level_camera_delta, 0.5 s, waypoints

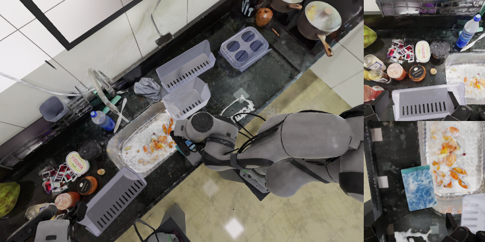R 48 994 151, -6 100 1, -58 -4 81, 88. L -372 723 -133, -31 88 36, 77 1 64, 88. Camera 1122, 0 97 23, 100 0 0

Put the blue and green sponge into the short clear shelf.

R479583487500478493500
